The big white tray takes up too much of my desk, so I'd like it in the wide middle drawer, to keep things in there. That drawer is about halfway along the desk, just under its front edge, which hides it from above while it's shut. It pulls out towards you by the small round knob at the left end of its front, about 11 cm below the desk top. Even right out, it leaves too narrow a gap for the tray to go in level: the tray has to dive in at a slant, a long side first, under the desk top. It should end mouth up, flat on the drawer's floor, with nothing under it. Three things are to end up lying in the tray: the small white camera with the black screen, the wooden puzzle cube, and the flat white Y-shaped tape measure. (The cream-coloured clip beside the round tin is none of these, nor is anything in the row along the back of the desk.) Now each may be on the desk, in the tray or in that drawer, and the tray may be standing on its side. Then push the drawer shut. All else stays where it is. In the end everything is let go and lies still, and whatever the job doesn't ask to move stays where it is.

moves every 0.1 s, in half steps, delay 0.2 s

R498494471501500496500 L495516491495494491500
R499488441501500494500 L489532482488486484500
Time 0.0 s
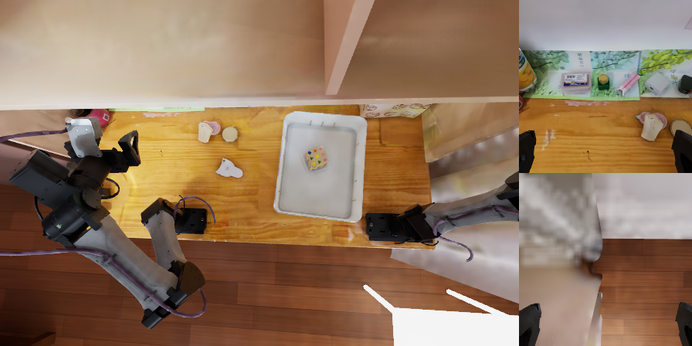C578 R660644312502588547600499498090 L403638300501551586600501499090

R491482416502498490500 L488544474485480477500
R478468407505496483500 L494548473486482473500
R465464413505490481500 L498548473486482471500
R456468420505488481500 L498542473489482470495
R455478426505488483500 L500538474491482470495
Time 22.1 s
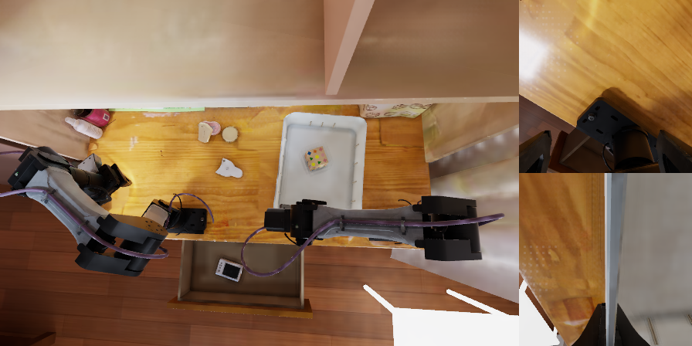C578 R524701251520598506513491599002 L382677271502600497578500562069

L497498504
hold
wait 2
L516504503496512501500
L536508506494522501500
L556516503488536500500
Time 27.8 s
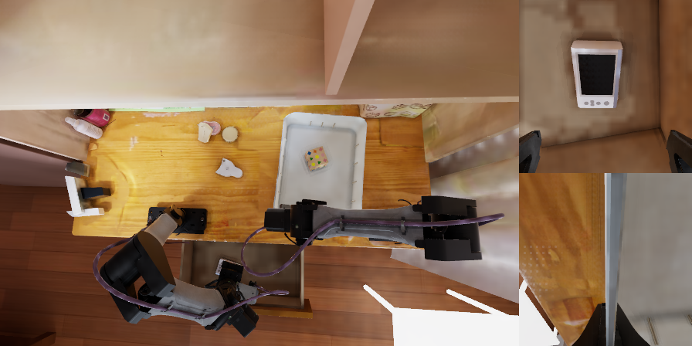C578 R524701251520598506513491599002 L453724200481598502473497404082

L482516525511506506500
L482516525511504506500
L482516525511504506500
L482516525511504506500
L482516525511504506500
L482516525511504506500
L482514523509504506500
L487508518508504503500
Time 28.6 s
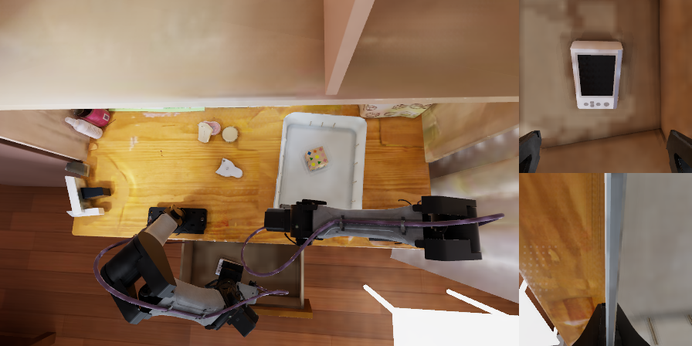C578 R524701251520598506513491599002 L452725200481598503473498404082

L493502509
L497500506
L497500506
L497500506
L497500506
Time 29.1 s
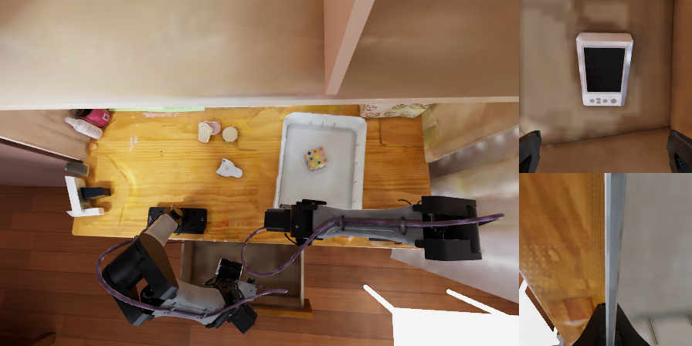C578 R524701251520598506513491599002 L451726202480598506472500404082

L497500506
L495500505
L495500503
L497500504
hold
L495524503
L491548503
L489574502500502500500
L493586495
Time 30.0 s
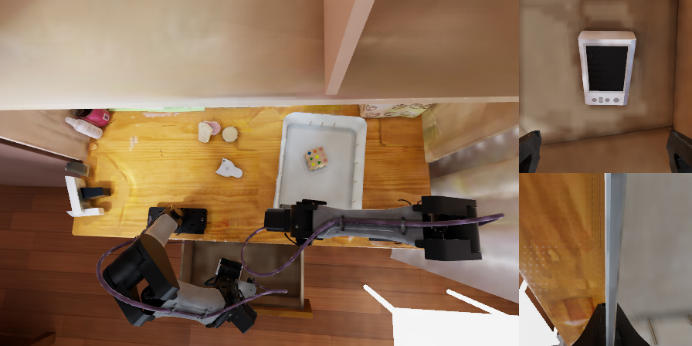C578 R524701251520598506513491599002 L450728203479597507471501404082

L502590488493502495500
L507590483491502493500
L509576479489500490500
L509564479489500490500
L513542480489500490500
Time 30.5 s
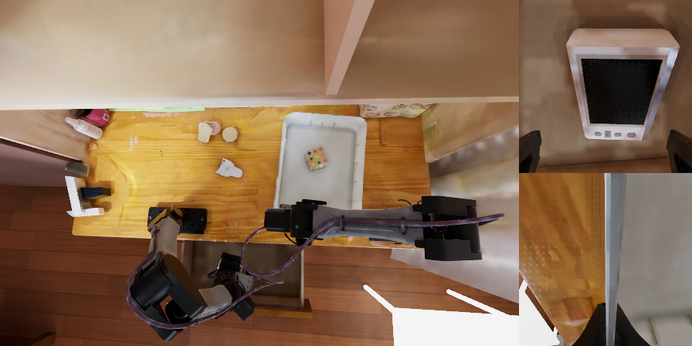C578 R524701251520598506513491599002 L446745206476596512469504405082

L513530482491498493500
L512516486493498495500
L510510489495498495500
L507504491496498497460
L506502491496498497460
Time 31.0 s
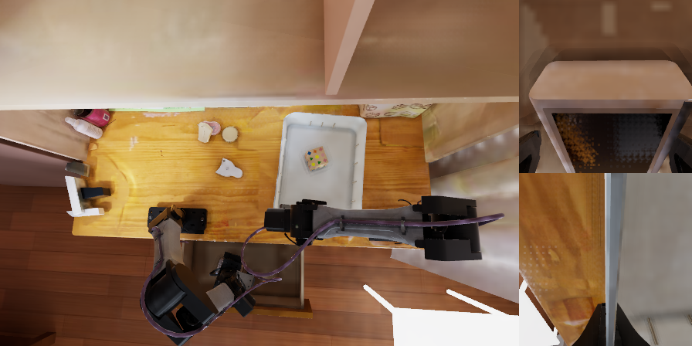C578 R524701251520598506513491599002 L446752205478597509468502405082

L505502493498498498460
L505502493498498498460
L505502493496498497460
L505502493498498498460
L505502493
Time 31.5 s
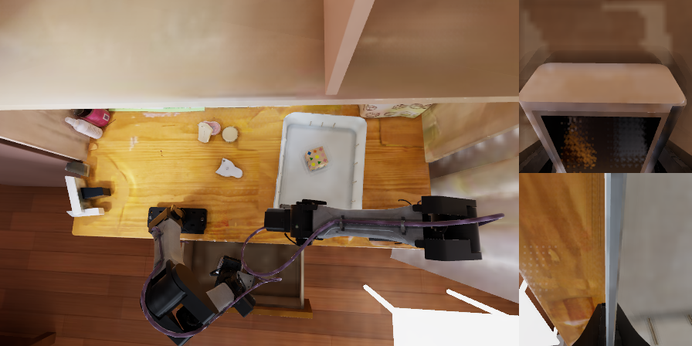C578 R524701251520598506513491599002 L447752204479597509468502405057

L505502493
L505502493
L505502493
L505472493
L505440493
L505396495
L505360495
L500346500
L490348511503498505490
L488354526507498507490
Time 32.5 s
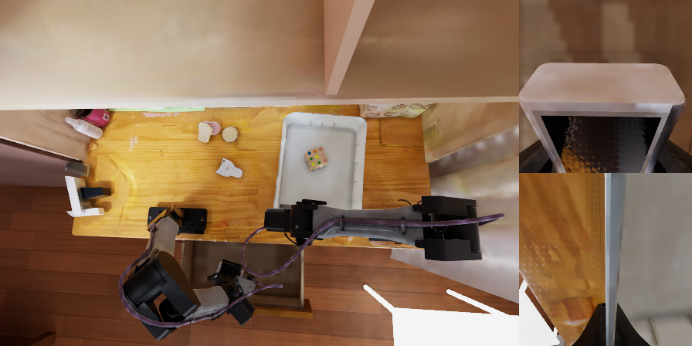C578 R524701251520598506513491599002 L449739202482598505468499405057

L488354539507498507490
L492372574505498507490
L497392605503498507490
L497422619503498507490
L489446618503502507490
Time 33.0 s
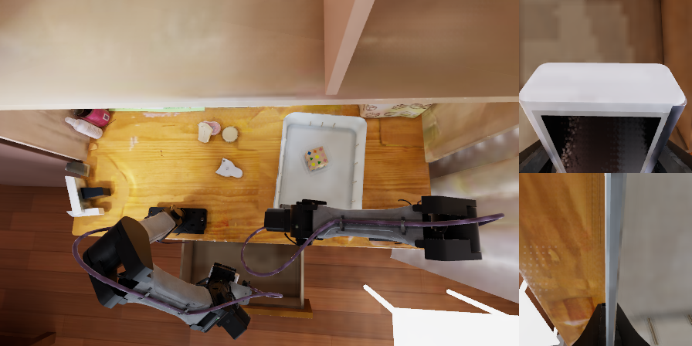C578 R524701251520598506513491599002 L450713205482598504470498405057

L483462607501508506490
L486468601499508504490
L489468597496508499490
L487470595496508499490
L483474594496508499490
